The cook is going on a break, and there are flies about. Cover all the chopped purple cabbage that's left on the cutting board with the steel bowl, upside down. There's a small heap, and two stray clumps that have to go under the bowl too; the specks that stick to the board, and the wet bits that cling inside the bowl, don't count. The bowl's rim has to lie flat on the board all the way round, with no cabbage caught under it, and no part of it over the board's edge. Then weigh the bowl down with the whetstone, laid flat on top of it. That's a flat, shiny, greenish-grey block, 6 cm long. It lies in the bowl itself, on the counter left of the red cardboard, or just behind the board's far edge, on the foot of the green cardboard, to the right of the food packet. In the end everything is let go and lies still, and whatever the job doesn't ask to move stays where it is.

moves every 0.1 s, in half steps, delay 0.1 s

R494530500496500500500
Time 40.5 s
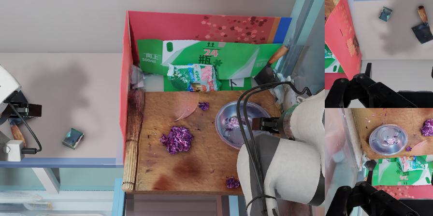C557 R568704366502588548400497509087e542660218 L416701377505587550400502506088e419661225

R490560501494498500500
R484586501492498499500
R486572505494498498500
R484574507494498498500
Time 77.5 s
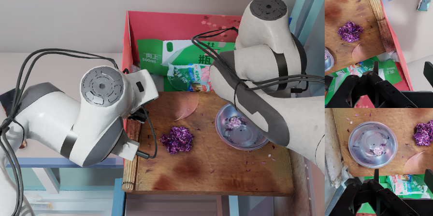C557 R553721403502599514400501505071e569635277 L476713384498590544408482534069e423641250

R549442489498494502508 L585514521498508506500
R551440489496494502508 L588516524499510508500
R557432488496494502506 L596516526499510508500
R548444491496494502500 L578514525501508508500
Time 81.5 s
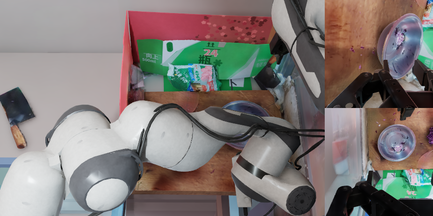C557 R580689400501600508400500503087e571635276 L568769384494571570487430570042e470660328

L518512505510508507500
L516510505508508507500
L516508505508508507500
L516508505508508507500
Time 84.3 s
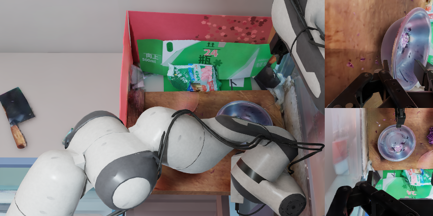C557 R580689400501600508400500503087e571635276 L568783393492566575499425566042e476670332

L509524517497502492500
L509524515497502492500
L509522513495502492500
L509522513495500492500
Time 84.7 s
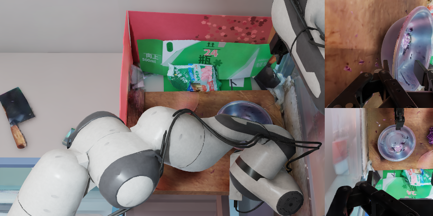C557 R580689400501600508400500503087e571635276 L568786396493565575499424565042e477673333

L509520513495500492500
L507520512495500492500
L508516507495500492500
L508512503495502492500
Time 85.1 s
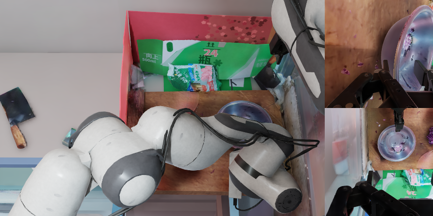C557 R580689400501600508400500503087e571635276 L568788398492565575498424565042e478674334

L508510499495502492500
L508508497495502492500
L506506498495502492500
L506506498495500492500
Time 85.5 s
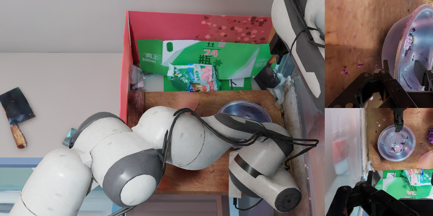C557 R580689400501600508400500503087e571635276 L568789399493566575498425566043e478675334

L504506500498500494500
L500504500
hold
hold
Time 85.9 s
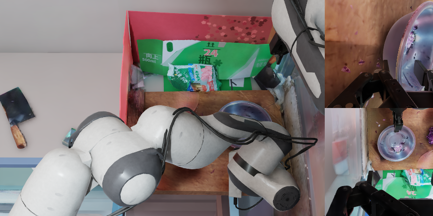C557 R580689400501600508400500503087e571635276 L569789399495567574497425567043e478675335

hold
hold
hold
hold
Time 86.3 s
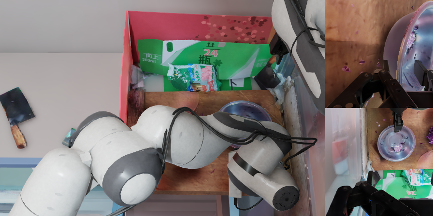C557 R580689400501600508400500503087e571635276 L569790399495567574496426567043e477675335

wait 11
L500496500500500500460
L500496500500500500460
L500496500500500500461
L500496500500500500471
